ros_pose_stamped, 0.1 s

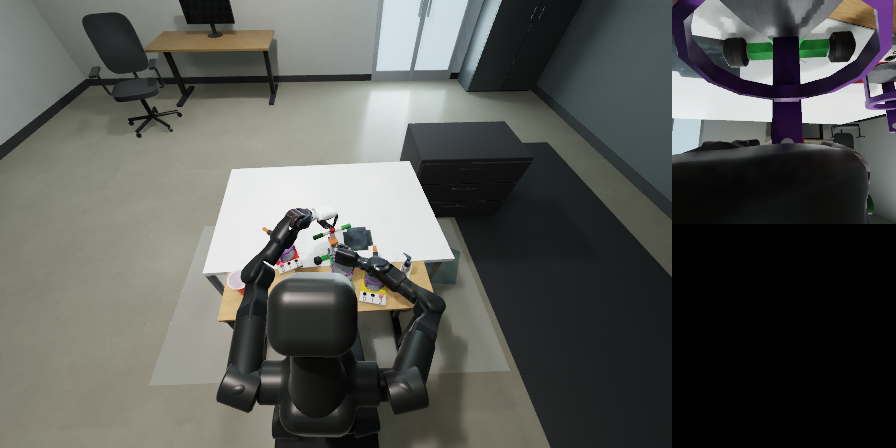R 560 -27 160, 78 31 -54, -36 93 1, 57, tips -55 85 167, -60 158 180, -50 91 113, -69 94 108, -86 95 101. L 606 -9 252, -5 -17 -98, 70 -71 8, 0, tips -4 125 148, -3 152 157, 16 107 102, 27 112 103, 43 113 105. Camera -95 -35 1141, 63 1 -78, 2 -100 0
right_pose: {position: {x: 0.5604, y: -0.0270, z: 0.1601}, orientation: {x: -0.158, y: 0.864, z: 0.093, w: 0.469}}
right_gripper: {position: 0.0575}
right_thumb: {thumb_x: -0.0550, thumb_y: 0.0847, thumb_z: 0.1671}
right_index: {index_x: -0.0598, index_y: 0.1581, index_z: 0.1795}
right_middle: {middle_x: -0.0504, middle_y: 0.0914, middle_z: 0.1129}
right_ring: {ring_x: -0.0693, ring_y: 0.0939, ring_z: 0.1085}
right_little: {little_x: -0.0864, little_y: 0.0954, little_z: 0.1013}
left_pose: {position: {x: 0.6061, y: -0.0095, z: 0.2522}, orientation: {x: 0.924, y: 0.372, z: -0.056, w: 0.067}}
left_gripper: {position: 0.0000}
left_thumb: {thumb_x: -0.0042, thumb_y: 0.1253, thumb_z: 0.1484}
left_index: {index_x: -0.0034, index_y: 0.1521, index_z: 0.1569}
left_middle: {middle_x: 0.0161, middle_y: 0.1072, middle_z: 0.1016}
left_ring: {ring_x: 0.0266, ring_y: 0.1120, ring_z: 0.1033}
left_little: {little_x: 0.0427, little_y: 0.1133, little_z: 0.1052}

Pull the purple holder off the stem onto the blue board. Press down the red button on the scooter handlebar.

right_pose: {position: {x: 0.5615, y: -0.0229, z: 0.1588}, orientation: {x: -0.162, y: 0.863, z: 0.095, w: 0.469}}
right_gripper: {position: 0.0199}
right_thumb: {thumb_x: -0.0546, thumb_y: 0.0882, thumb_z: 0.1663}
right_index: {index_x: -0.0594, index_y: 0.1465, index_z: 0.1799}
left_pose: {position: {x: 0.6061, y: -0.0094, z: 0.2482}, orientation: {x: 0.924, y: 0.372, z: -0.058, w: 0.066}}
left_index: {index_x: -0.0034, index_y: 0.1519, index_z: 0.1568}
